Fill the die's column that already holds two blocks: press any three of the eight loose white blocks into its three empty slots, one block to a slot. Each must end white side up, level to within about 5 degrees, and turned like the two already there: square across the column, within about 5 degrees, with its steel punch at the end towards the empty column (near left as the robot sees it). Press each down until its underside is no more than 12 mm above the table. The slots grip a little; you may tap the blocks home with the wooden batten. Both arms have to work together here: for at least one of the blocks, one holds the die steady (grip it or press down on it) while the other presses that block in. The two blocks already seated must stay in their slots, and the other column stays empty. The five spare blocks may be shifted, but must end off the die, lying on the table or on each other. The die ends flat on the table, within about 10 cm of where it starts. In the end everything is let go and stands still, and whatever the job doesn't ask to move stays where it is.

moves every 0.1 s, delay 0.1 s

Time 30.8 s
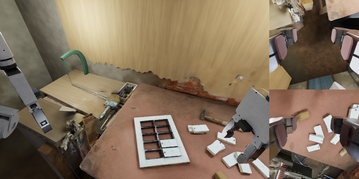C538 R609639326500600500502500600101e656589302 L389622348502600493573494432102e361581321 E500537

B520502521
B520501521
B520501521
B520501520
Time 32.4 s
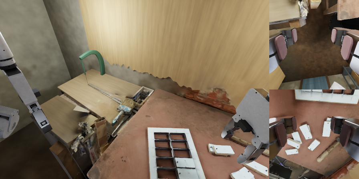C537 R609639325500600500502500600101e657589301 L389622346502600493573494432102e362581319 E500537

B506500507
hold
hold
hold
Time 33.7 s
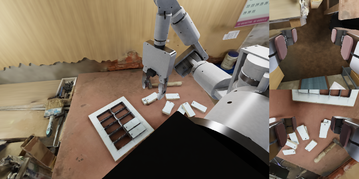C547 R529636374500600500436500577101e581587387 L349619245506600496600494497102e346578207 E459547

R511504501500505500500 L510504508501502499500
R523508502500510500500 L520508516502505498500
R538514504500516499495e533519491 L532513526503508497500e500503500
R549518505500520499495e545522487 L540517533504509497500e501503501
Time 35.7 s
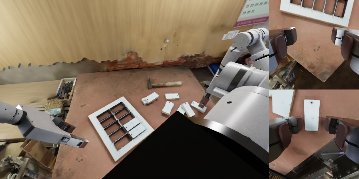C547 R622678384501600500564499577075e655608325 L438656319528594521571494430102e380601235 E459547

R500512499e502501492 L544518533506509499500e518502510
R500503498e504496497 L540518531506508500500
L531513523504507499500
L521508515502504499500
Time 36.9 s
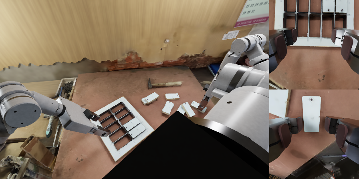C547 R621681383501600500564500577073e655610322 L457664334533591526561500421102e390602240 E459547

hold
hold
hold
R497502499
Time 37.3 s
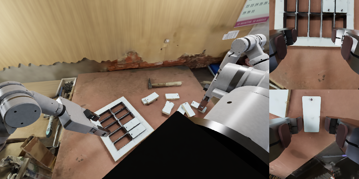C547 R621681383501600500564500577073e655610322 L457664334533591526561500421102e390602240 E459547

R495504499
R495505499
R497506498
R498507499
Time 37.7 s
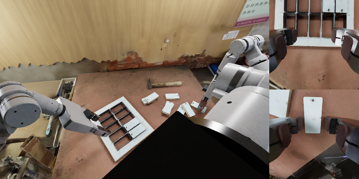C547 R620683383501600500564499577072e654610321 L457664334533591526561500421102e390602240 E459547

R499507499
R500506499
R500506500
R500507500
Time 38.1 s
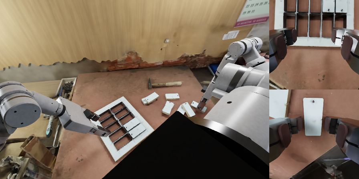C547 R619686383501600501564499577072e654611320 L457664334533591526561500421102e390602240 E459547

R500507499499500501505e503497496
R499504499e503496497
hold
hold
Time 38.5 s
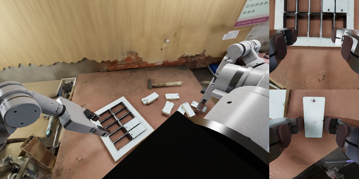C547 R619688383500600500564500577072e654611319 L457664334533591526561500421102e390602240 E459547

hold
hold
hold
hold
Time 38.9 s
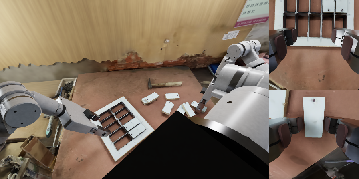C547 R619688383500600500564500577072e654611319 L457664334533591526561500421102e390602240 E459547

hold
hold
hold
hold
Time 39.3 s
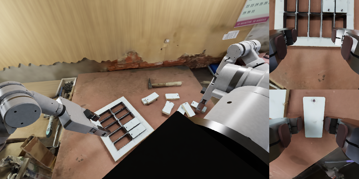C547 R619688383500600500564500577072e654611319 L457664334533591526561500421102e390602240 E459547

hold
hold
hold
hold
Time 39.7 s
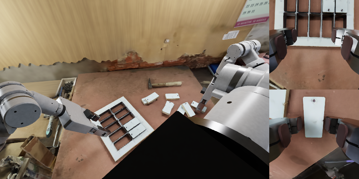C547 R619688383500600500564500577072e654611319 L457664334533591526561500421102e390602240 E459547

hold
hold
hold
hold
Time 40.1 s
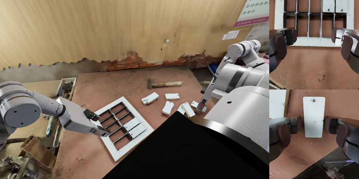C547 R619688383500600500564500577073e654611319 L457664334533591526561500421102e390602240 E459547

hold
R501499500500500500480
R500499500501500500477
R500500500500500500506
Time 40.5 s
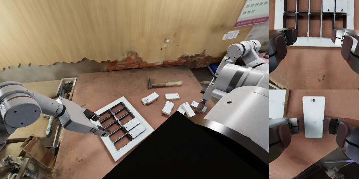C547 R620688383500600500564500577045e654611319 L457664334533591526561500421102e390602240 E459547

hold
hold
hold
R500494500
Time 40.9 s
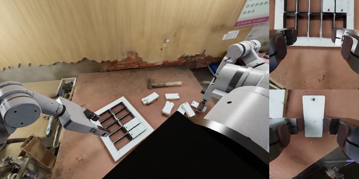C547 R620688383500600499564500577050e655610320 L457664334533591526561500421102e390602240 E459547

R500488500
R500479501e507487507
R500473501e508484510
R502471501
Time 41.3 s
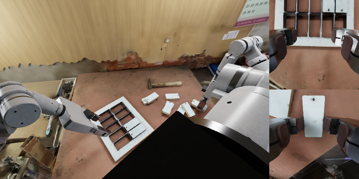C547 R619681383500600499564501577051e656607322 L457664334533591526561500421102e390602240 E459547

R501473502
R501485502
R501495502
hold
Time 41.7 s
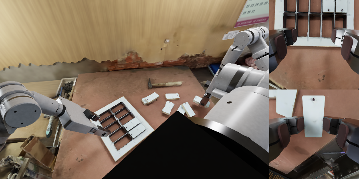C547 R620674383500600499564500577051e658603326 L457664334533591526561500421102e390602239 E459547

hold
R487496497500496500500 L500511499
R474493495500493500500 L500522497
R460494494501488500500 L500527495
R450496493501485500500 L500528496
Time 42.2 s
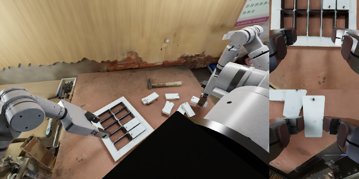C547 R609672381500600499556501583051e655603332 L457671334533591526561500421102e390606237 E459547

R446498491500484499500 L500522498e507517491
R444499491500483499500 L500516498e509515493
R443499492501482500500 L502513499
R443499492501482500500 L501513499
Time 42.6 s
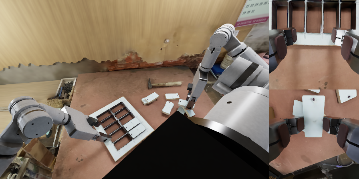C547 R588672377501600499536500593050e648602344 L457679333533591525561500420102e392611235 E459547

R443499492500483500500 L500507499
R441497495501483501500
R439499492501483501500 Le506505499
R439499491500483500500 Le507505498
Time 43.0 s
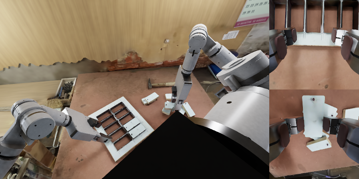C547 R561672372501600500509500600050e626607362 L457682333533591525561500420102e393612234 E459547

R441499490500483500500
R441499490500483501500
R440499490500483501500
R441499490500483500500
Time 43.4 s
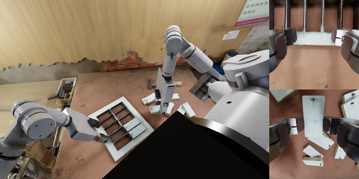C547 R536673368500600500483500599050e600611372 L457682333533591525561500421102e394613234 E459547

R440499489500482500500
R442499489500483500500e446492508
R442499489500484500500e447490505
R442499490500483500500
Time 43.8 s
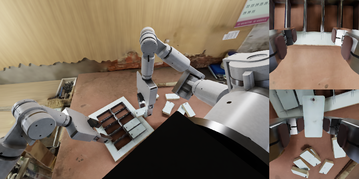C547 R512673363501600499459501591050e576610375 L457682333533591525561500421102e394613234 E459547

R448502490500485500500
R451505491500486500500
R471512494500491500500
R491517498e496512490
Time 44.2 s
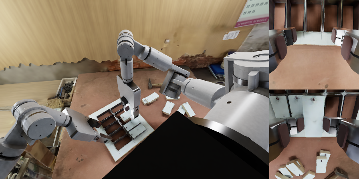C547 R491675360500600500441500581050e560608374 L457682333533591525561500421102e394614234 E459547

R499511499e500511492 Le504503499
R500502499 Le504503499
hold
hold
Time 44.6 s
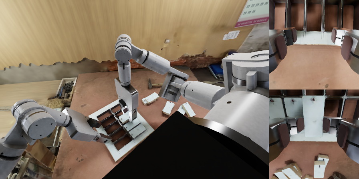C547 R492679360501600500442501581050e559610372 L457682333533591525561500421102e395614234 E459547

hold
hold
L500501500
hold
hold
L500501500
L500502500
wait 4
R499501499
R498501498
R499503498
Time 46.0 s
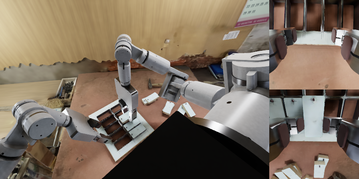C547 R492679360501600500442501581050e559610372 L457682333533591525561500421102e395614233 E459547

R500505499
R500504500
R500503500e499507494
Re499507494
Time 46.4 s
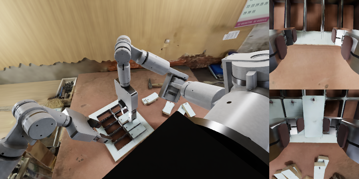C547 R491680360500600500442500581050e559611372 L457682333533591525561500421102e395614233 E459547

L500501500
hold
hold
hold
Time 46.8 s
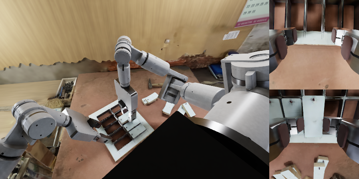C547 R491681360500600500442500581050e559612371 L457682333533591525561500421102e395614233 E459547

hold
R501500500
R502501499
R502502499
R501503500
R500503500
R500503500
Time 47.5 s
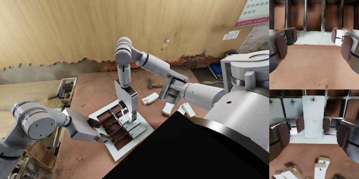C547 R492682359501600500442501581050e559613370 L457682333533591525561500421102e395614233 E459547

Re500505496
Re499504496
hold
hold
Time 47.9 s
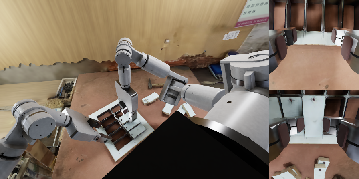C547 R492682360500600500442500581050e559614369 L457682333533591525561500421102e395614233 E459547

hold
hold
L500501500
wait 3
R500499500500500500517
R500498500500500500517
R500494500500500500506
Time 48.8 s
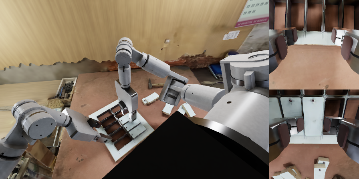C547 R492682360500600500442500582063e559614369 L457682333533591526561500421102e395614233 E459547

R500492500
R499494500
R498497499
R498498499500500500494
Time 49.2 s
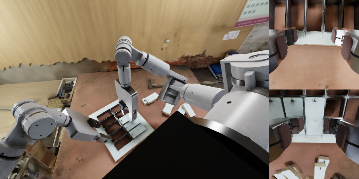C547 R492681359501600500442501581062e558613369 L457682333533591526561500421102e395614233 E459547

R498499499
R498499499e496505495
R498499499e496505494
R497499498500500501494
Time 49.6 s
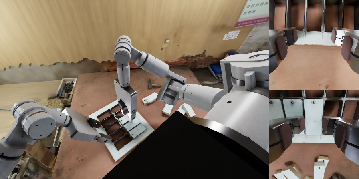C547 R491680359500600500442500581054e557614369 L457682333533591526561500421102e395614233 E459547

R499499499
R499499499
R498499499
R499500499500500500491
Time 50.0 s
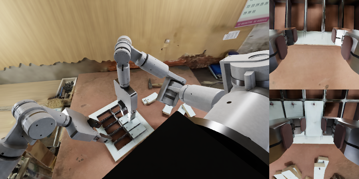C547 R491680358500600500441500581050e556614368 L457682333533591526561500421102e395614233 E459547

R499500499500500500493
R499502500500500500489 L500500500
R499504500500500500485
R500505500500500500487e499505494
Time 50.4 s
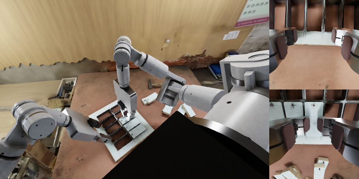C547 R490681358500600500442500581025e556615367 L457682333533591526561500421102e395614233 E459547

R500506500500500500491e499506494
R500507498
R500508499
R500507500
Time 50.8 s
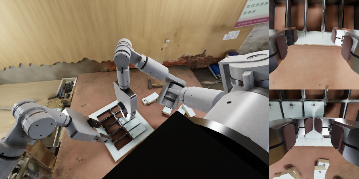C547 R490684358500600500441500581015e557617366 L457682333533591526561500421102e395614233 E459547

R500506500
R500504500
R501502500
R500502500
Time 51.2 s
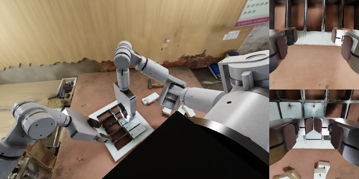C547 R490685358500600500441500581015e557618365 L457682333533591526561500421102e395614233 E459547

R500502500
L500499500
hold
hold
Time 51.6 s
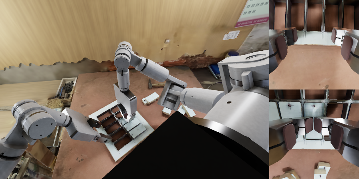C547 R490686358500600500441500581015e557617366 L457682333533591526561500421102e395614233 E459547

hold
R500500500
R500501500
L500500500
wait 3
R500486500500500499505 L500501500
R500471500500500499505
R508463509500500500509
R514460517500500501511
R530475532501501501515
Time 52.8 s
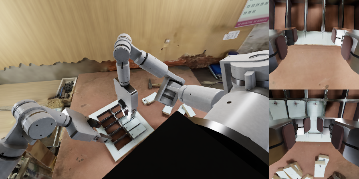C547 R494673361501600499441501581023e558613369 L457682333533591526561500421102e395614233 E459547

R542491543501501501518
R549499547500501500517
R549499547500501500514
R550499547500502500516
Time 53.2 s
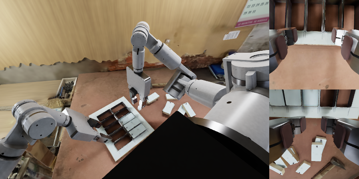C547 R512670380500600500441500581054e575609375 L457682333533591526561500421102e395615233 E459547

R550500547500502499514
R547501545500502499515
R544502542500501500512
R528510525
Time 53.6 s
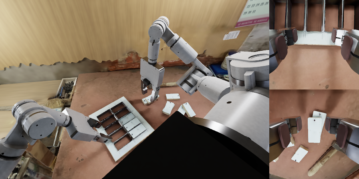C547 R531671398500600500441500581078e592607377 L457682333533591526561500421102e395615233 E459547

R513518510
R505513503
R502503501
R501499500500500500506
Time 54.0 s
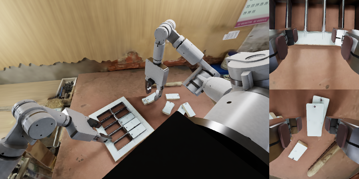C547 R535676400501600499442501581077e598607376 L456682333533591526561500421102e395614233 E459547

hold
hold
hold
R499500500500500500505
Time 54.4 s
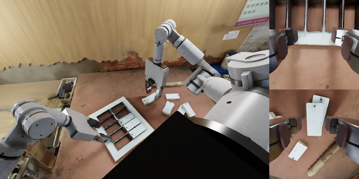C547 R535676401501600499442501581080e599607376 L456682333533591526561500421102e395614233 E459547

hold
hold
hold
R500499500500500500505
